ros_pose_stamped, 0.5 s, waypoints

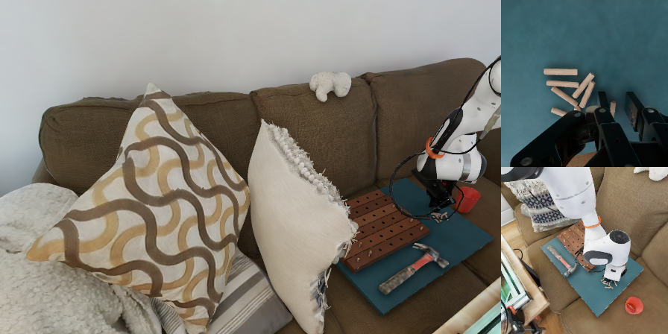R 461 -327 60, -5 -13 -99, 97 -24 -2, 24. Camera 1 733 880, 70 -37 -60, -43 -90 5
pose: {position: {x: 0.4610, y: -0.3268, z: 0.0600}, orientation: {x: 0.786, y: 0.614, z: -0.060, w: 0.035}}
gripper: {position: 0.0237}

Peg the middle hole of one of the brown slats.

pose: {position: {x: 0.4579, y: -0.3331, z: 0.0641}, orientation: {x: 0.763, y: 0.587, z: -0.215, w: 0.167}}
gripper: {position: 0.0236}
